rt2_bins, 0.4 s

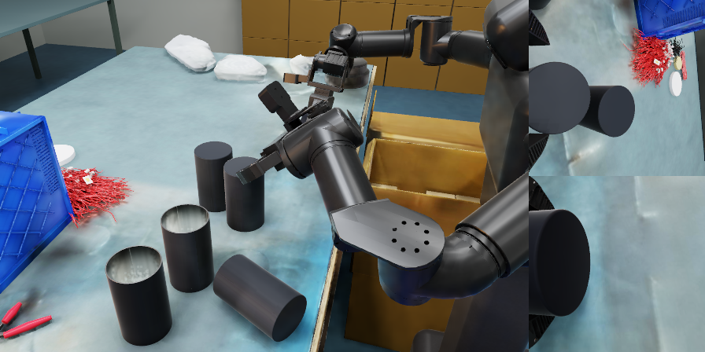R 480 -322 41, 13 28 -95, -12 -95 -29, 86. L 557 62 154, 74 -20 -64, -26 -97 0, 94. Camera 294 863 663, 23 -82 -53, -96 -27 -1

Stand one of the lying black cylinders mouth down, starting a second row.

0 132 134 145 135 87 145 53 127 140 140 128 128 128 0
